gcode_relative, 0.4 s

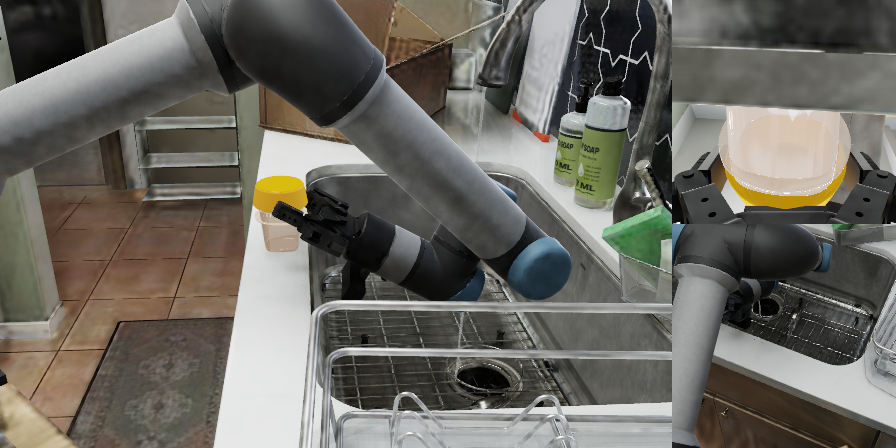R 465 -56 321, -57 67 47, -76 -64 0, 72. Camera -108 -659 648, 68 61 -40, 66 -75 0

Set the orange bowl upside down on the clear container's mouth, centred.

G91 G1 X-0.1 Y0.1 Z-1.2 A0.0 B0.0 C0.0 S36.9
